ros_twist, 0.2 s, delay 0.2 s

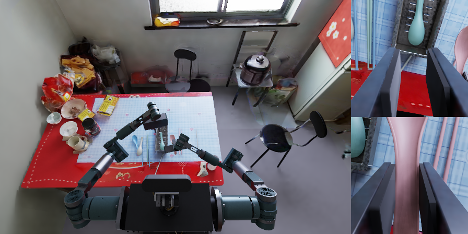R 427 -5 107, 40 9 -91, 21 -98 0, 14. L 497 108 233, 0 0 -100, 24 -97 0, 17. Camera -90 -40 1320, 54 2 -84, 0 -100 -2

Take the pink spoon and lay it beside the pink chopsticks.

right_twist: {linear: {x: 0.128, y: 0.001, z: -0.140}, angular: {x: -0.03, y: -0.03, z: -0.36}}
right_gripper: {position: 0.010}
left_twist: {linear: {x: 0.000, y: 0.000, z: 0.000}, angular: {x: 0.00, y: 0.00, z: 0.00}}
left_gripper: {position: 0.016}
